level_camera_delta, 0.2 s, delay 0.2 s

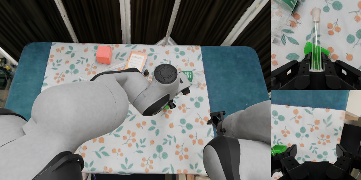R 289 625 66, 0 100 0, 7 0 -100, 85. L 164 768 254, 20 98 8, 39 0 -92, 19. Camera 858, 2 93 36, 100 -2 0

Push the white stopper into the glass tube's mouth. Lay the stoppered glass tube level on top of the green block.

L500500500500500500523
